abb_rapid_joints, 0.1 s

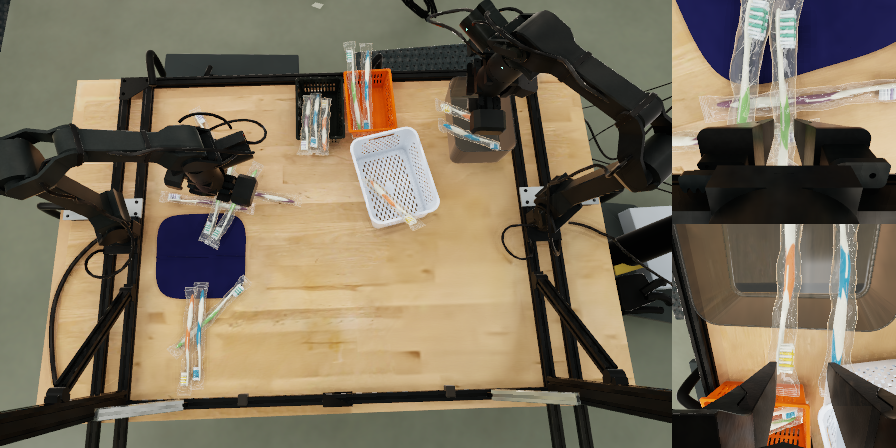R joints -51 83 74 -72 -1 131, 213 -280 175, 14 11 -98, -99 3 -14, 26. L joints 22 86 43 -47 0 -53, 78 254 28, 0 0 -100, 28 96 0, 17. Camera -270 3 1027, 26 -1 -96, -3 -100 0
T_ROB_R: MoveAbsJ [-50.7,82.8,74.5,-72.0,-0.7,130.6], vmax, fine, tool0;
T_ROB_R: g_MoveTo 26.2;
T_ROB_L: MoveAbsJ [21.5,86.3,43.1,-47.1,-0.1,-52.8], vmax, fine, tool0;
T_ROB_L: g_MoveTo 17.2;

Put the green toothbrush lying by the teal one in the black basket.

T_ROB_R: g_MoveTo 25.9;
T_ROB_L: MoveAbsJ [21.4,83.7,46.3,-52.8,-0.1,-53.0], vmax, fine, tool0;
T_ROB_L: g_MoveTo 0.0;
